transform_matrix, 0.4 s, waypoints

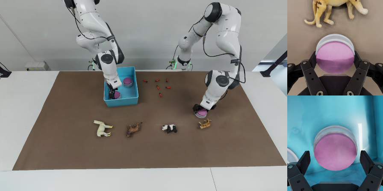R 429 -215 39, 1 -1 -100, 99 -16 1, 87. L 579 422 14, 1 2 -100, 7 -100 -2, 80. Camera 1052 -27 891, -58 3 -81, 2 100 2
right matrix: 0.164 0.986 0.007 0.429 0.986 -0.164 -0.008 -0.215 -0.006 0.008 -1.000 0.039; gripper: 0.087
left matrix: 0.997 0.071 0.008 0.579 0.071 -0.997 0.019 0.422 0.010 -0.018 -1.000 0.014; gripper: 0.080

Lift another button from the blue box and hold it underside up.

right matrix: 0.164 0.986 0.002 0.430 0.986 -0.164 0.002 -0.213 0.003 0.002 -1.000 0.020
left matrix: 0.997 0.077 0.010 0.584 0.077 -0.997 0.009 0.421 0.011 -0.008 -1.000 0.011; gripper: 0.039
